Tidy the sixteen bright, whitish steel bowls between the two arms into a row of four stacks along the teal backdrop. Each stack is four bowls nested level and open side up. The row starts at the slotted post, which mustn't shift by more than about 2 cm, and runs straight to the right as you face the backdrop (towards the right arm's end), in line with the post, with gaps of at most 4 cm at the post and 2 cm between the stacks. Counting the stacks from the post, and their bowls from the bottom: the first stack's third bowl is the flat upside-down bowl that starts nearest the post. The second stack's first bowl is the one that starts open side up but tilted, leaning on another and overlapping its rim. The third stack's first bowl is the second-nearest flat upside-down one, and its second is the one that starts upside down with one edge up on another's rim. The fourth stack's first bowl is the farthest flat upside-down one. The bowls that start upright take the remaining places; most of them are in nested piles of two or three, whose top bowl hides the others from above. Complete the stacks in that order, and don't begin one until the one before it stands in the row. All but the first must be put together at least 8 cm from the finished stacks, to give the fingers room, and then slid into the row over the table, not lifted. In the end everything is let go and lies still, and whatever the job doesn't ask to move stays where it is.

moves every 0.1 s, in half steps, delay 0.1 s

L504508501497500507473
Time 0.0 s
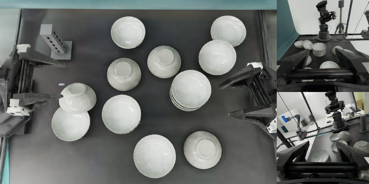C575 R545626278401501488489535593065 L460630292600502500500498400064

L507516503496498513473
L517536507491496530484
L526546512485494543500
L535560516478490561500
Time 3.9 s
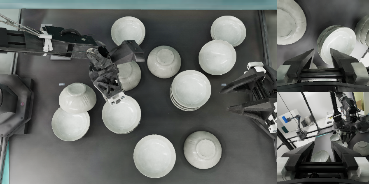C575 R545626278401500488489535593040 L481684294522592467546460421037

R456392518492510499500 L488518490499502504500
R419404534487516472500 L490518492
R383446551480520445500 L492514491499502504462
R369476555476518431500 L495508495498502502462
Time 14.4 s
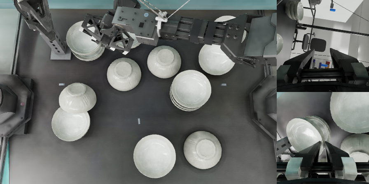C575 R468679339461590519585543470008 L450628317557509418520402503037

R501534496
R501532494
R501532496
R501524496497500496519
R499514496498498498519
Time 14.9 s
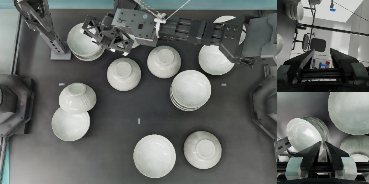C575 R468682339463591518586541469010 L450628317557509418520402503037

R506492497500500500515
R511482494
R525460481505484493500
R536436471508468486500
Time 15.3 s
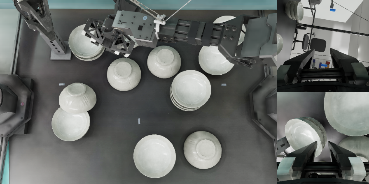C575 R469684339464592518586540469026 L450628317557509418520402503037

R538438459510444478500
R540454450511428470500
R539476446510420466500
R534476449509418468500
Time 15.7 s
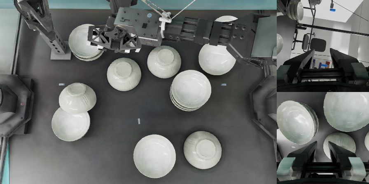C575 R477680332475596512597524505026 L450628317557509418520402503037

R530476450505418473500
R530482452501418471500
R525484457498426476538
R521490460496434478538
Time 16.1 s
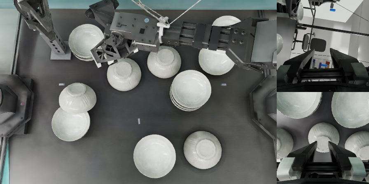C575 R484678324490599506584505554033 L450628317557509418520402503037

R516498473495454485524
R511500480496468489506
R502498489497484494500
R499498494498494498500
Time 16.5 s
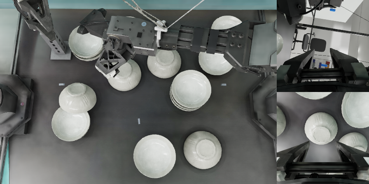C575 R487678319498600502567499574063 L450628317557509418520402503037

R495496495
R495496497
R495496497
R497496496
R497496494
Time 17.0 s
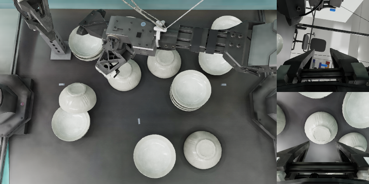C575 R487678319499600502565499576063 L450628317557509418520402503037

R497496496
hold
hold
hold
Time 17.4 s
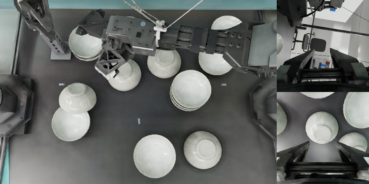C575 R487678319499600501565500576063 L450628317557509418520402503037

hold
R500510500
R500520500
R500544500
R504566499
R506564499
R506550499
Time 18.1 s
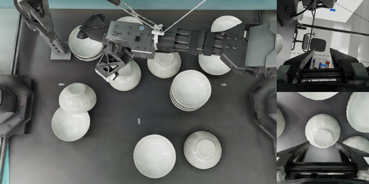C575 R486684319497600502565500576063 L450628317557509418520402503037

R506528499
R506516499
R508510499
R508510497
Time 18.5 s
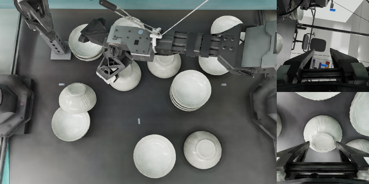C575 R486688319497600502565500576063 L450628317557509418520402503037

R508510499
R506506499
hold
hold
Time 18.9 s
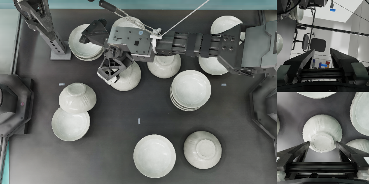C575 R487689318498600501565500576063 L450628317557509418520402503037

hold
hold
R500500500500498500460
R500498500500498500460
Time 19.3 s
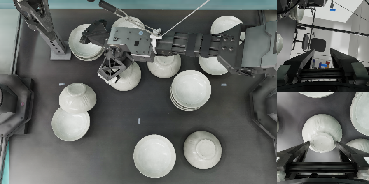C575 R487689318499600501565500576060 L450628317557509418520402503037

R500498502500498500460
R502496500500500498460
R500482500500500500460
R501468504
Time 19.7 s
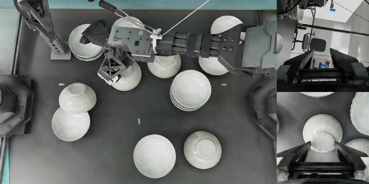C575 R487689318499600501565500576056 L450628317557509418520402503037

R487430496515504505490
R476392490530506511490
R452362472557510527490
R438350460576514542490
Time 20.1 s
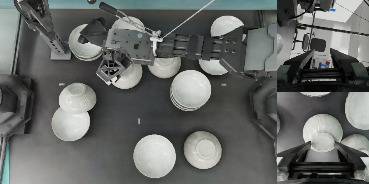C575 R486682318500599512567491573056 L450628317557509418520402503037

R429354451583512555490
R430360449580508563490
R434366457573502571490
R436364460570498575490
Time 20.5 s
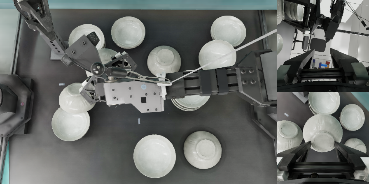C575 R475663308475579555577482561056 L450628317557509418520402503037

R439368464560492575490
R443374463551486570490
R459400475536486553490
R473418484525488538490
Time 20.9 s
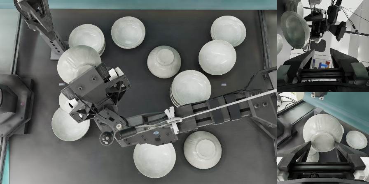C575 R465649301450546573580494559056 L450628317557509418520402503037

R489442496514494522490
R496454503506496513490
R501462504504498510490
R501464506502500510490
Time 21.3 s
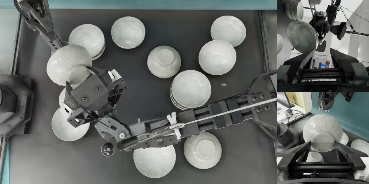C575 R462643299440531574577498564056 L450628317557509418520402503037

R501464506503500508490
R503464506503502508490
R503474506
R501484504
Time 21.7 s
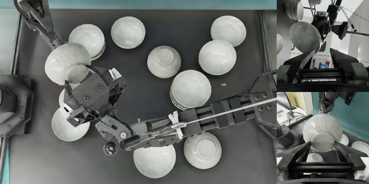C575 R462640299439529574577499564056 L450628317557509418520402503037

R500490502
R500494500
R500496502
R498496500
R498494500
R498498500
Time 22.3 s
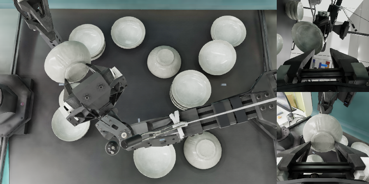C575 R462639299439528574577500563056 L450628317557509418520402503037

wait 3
L507500493
L513502483
L525504467500498498500
L534502451
